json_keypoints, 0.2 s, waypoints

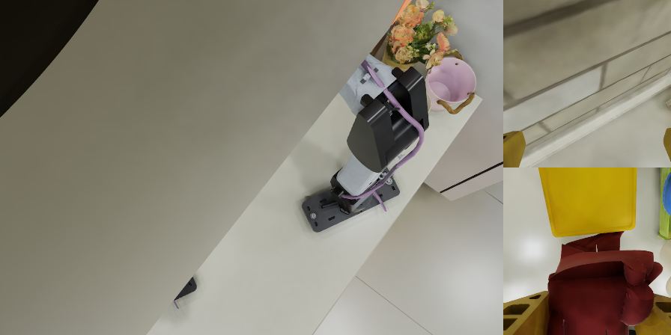R 284 -146 201, 6 0 -100, 17 -98 1, 52. L 272 168 317, 83 -2 -56, -2 -100 1, 94. Camera -68 29 1027, 21 -10 -97, -42 -91 0
{"right": {"points": [277.1, -146.4, 320.4, 278.1, -111.0, 200.3, 290.6, -181.7, 201.0]}, "left": {"points": [173.2, 170.6, 384.7, 271.2, 110.8, 317.7, 273.3, 225.2, 316.5]}}

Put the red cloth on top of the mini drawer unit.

{"right": {"points": [313.8, -136.2, 319.7, 315.3, -102.0, 199.6, 327.3, -170.0, 200.3]}, "left": {"points": [173.2, 170.6, 384.8, 271.2, 110.8, 317.8, 273.4, 225.2, 316.5]}}
